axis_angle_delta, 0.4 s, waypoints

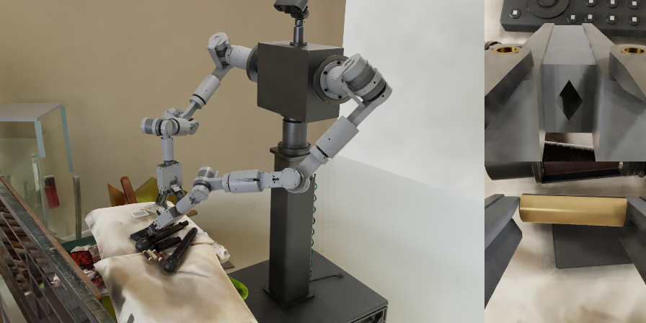R 543 -125 132, -1 0 -100, 99 17 -1, 50. L 649 -69 105, 25 -71 -66, -94 -33 0, 0. Base. Camera 1173 1424 947, -49 -80 -34, -85 52 0

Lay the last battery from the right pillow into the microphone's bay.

right position: 0.0 2.6 -1.8; rotation: 0.00 0.02 1.00 6.8; gripper: 4.4
left position: 0.0 0.1 0.0; rotation: 0.79 0.34 0.51 0.8
base: 0.0 0.0 0.0
